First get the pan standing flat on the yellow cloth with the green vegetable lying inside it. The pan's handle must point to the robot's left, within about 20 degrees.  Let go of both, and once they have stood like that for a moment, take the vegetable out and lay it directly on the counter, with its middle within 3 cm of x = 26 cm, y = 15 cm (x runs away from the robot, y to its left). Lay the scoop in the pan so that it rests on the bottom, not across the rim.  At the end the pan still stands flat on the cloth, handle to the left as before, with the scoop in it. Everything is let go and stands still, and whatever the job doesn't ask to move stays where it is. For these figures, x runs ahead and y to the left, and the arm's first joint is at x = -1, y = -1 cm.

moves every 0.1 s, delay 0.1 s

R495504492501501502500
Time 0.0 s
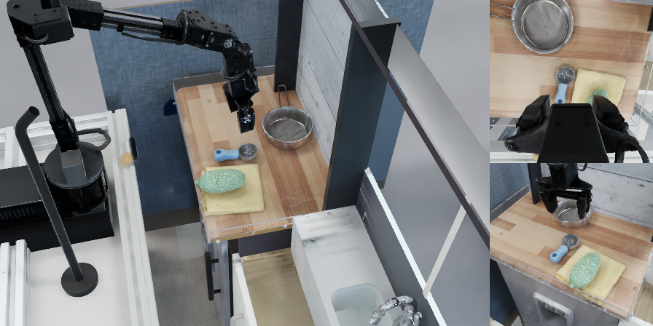C548 R499676433510599496471507595056

R487512483502503506500
R482518471502505506500
R480521461503508506500
R481520462503508506500
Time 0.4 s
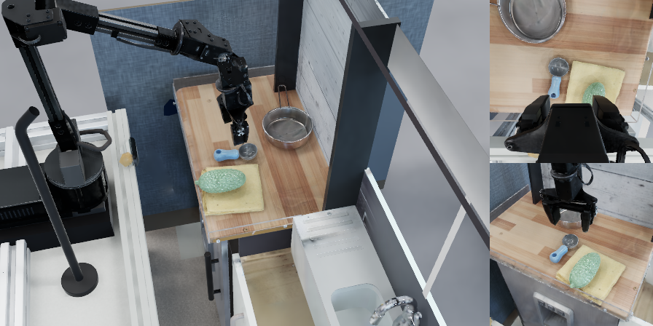C548 R494681425506600498473504596056

R483519467503507506500
R486519477502506506500
R489518485501505505500
R492513493501503504500
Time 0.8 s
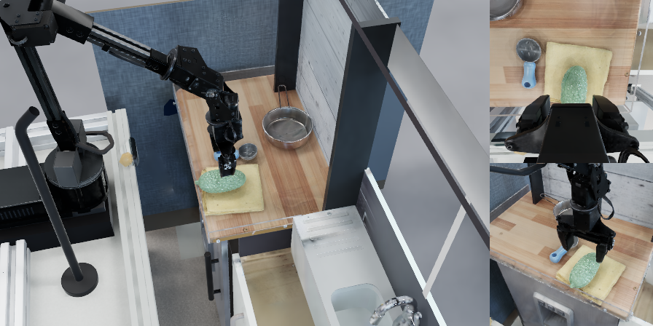C548 R491686416503600499478502598056

R494508496501502504500
R495505497501502503500
R495505497501502503500
R495505498501501503500
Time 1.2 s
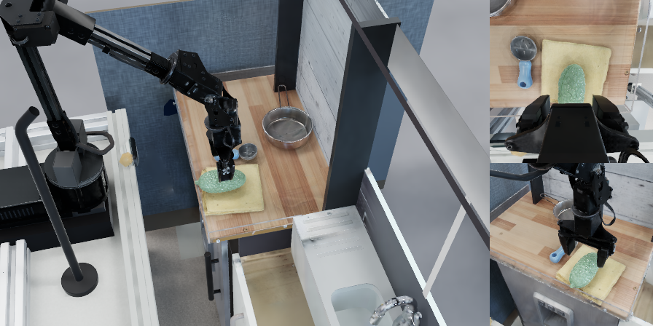C548 R491687416502600499479501598056

R495505498501501503500
R497503498
R498502498
R498501499
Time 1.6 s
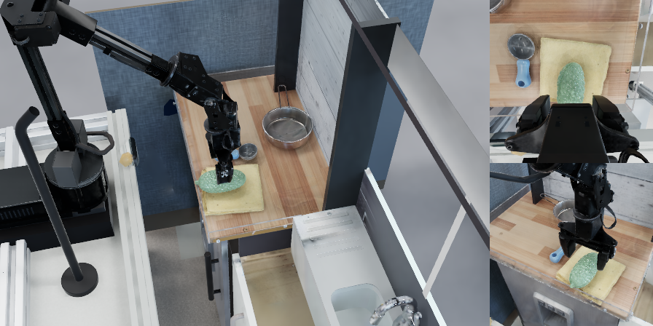C548 R490688415501600500480501598056

R498501500
hold
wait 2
R500509502
R501519504500498500500
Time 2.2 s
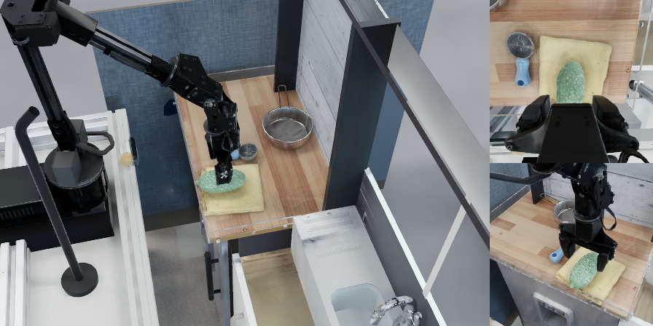C548 R490689415500600500480500598056

R500523503
R499521503
R500514502
R500508502
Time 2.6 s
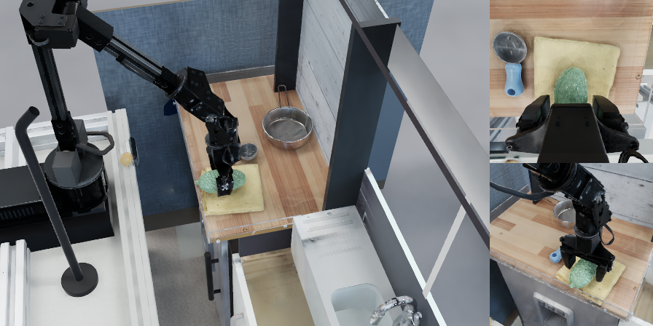C548 R490697415499600500479500598056

R500504502500500499470
R500501502500499499470
R501500502500499499483
R501500502500499500486
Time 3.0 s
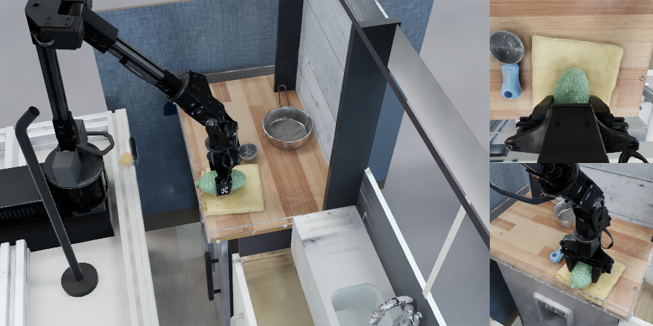C548 R490698415500600500479500598040

R501500502500499500487
R501500502500499500487
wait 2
R505486500499500498490
R510473500499500496490
R516466511
R526461523499500496490
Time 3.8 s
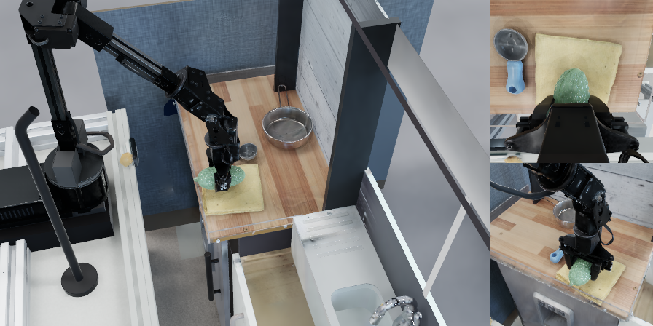C548 R491692416499600501481499598039

R534477538499498498490
R541492548499497499490
R542500552499496501490
R540502552499497501490
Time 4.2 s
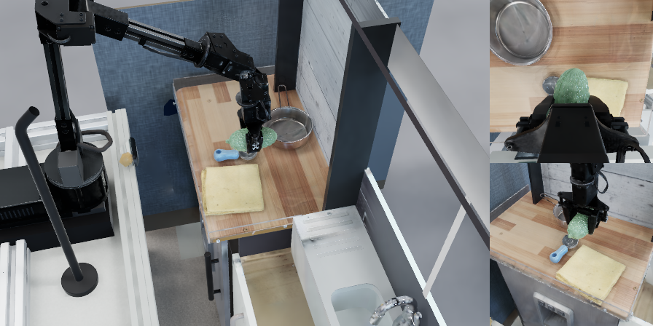C548 R507685433502600501481499598039

R537501546
R531502540
R520505527
R513508518
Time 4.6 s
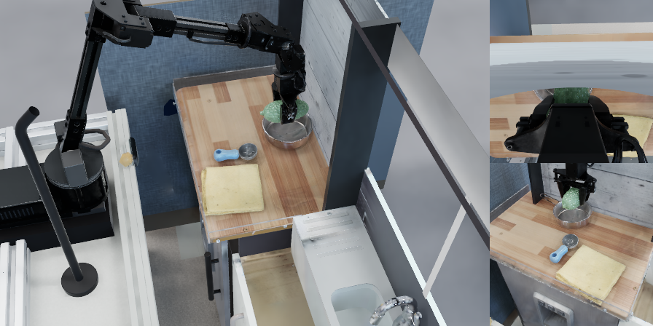C548 R520686449503600502479499598039

R506504508
R501500503
R500497501
R501496501
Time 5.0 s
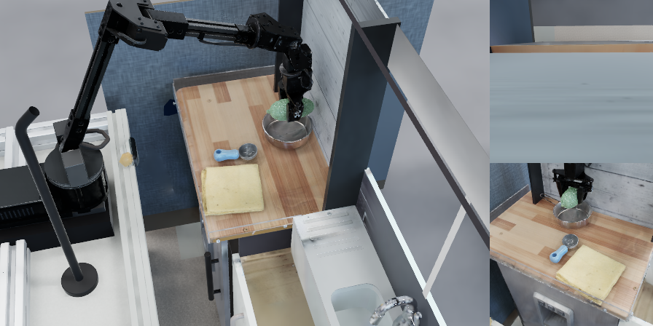C548 R521688450502600502479499598039

R500496502
R501497501
R500497501
R500498501
hold
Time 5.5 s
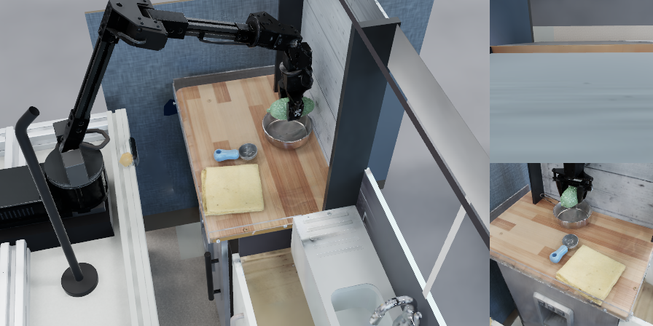C548 R521687451502600501479500598039

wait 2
R497506497500499501490
R494514493500498503490
R495520494
R497526496500500502490
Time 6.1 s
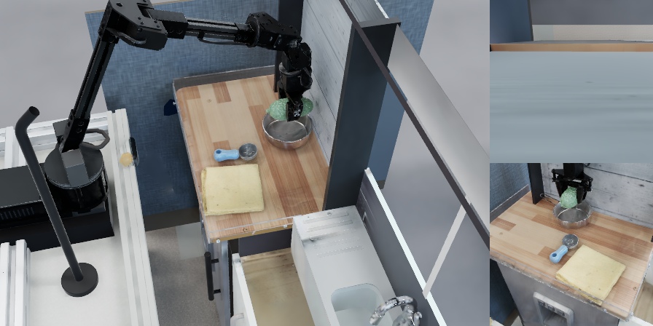C548 R521689450502600500478500597039

R498525497
R498523498
R499517497
R499513497501501501490
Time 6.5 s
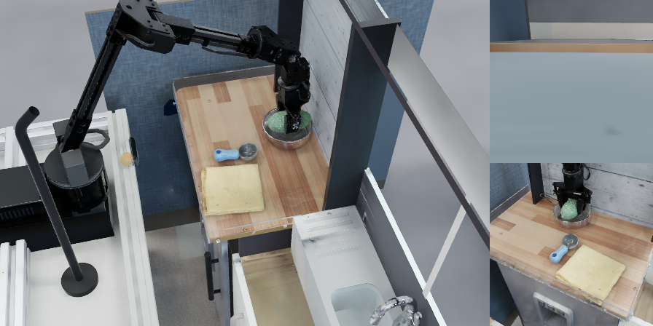C548 R520697450500600499478501597039

R499509497501501501514
R499506497501501500511
R499505497501501500507
R499504497
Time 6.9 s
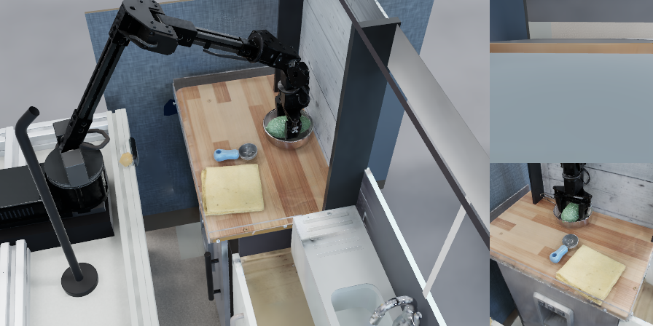C548 R520698450500600499478501597049

R500503497
R500503497
R499503499
R500502499
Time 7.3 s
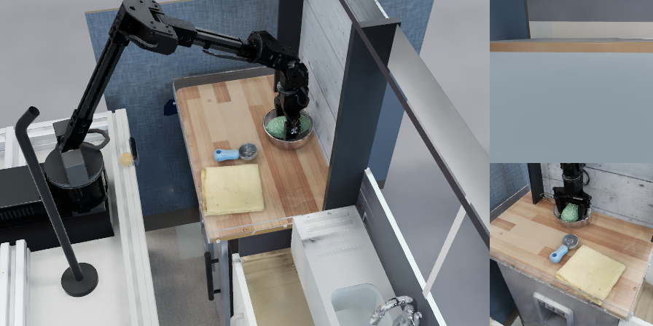C548 R520699450500600500478500598049

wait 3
R504484500501500498500
R508468501501500496500
R495464495500502499500
R483461488499503501500
